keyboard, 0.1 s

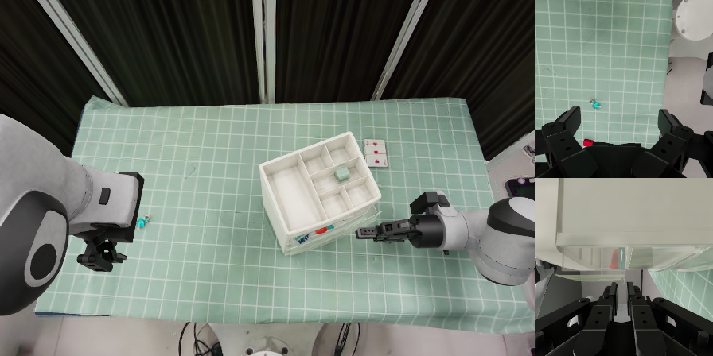R 207 735 174, -100 -1 -3, -1 100 0, 10. L -255 564 139, 3 100 1, -4 1 -100, 85. Camera 875, -1 92 39, 100 2 0

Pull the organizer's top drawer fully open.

R> d5 s12 x10
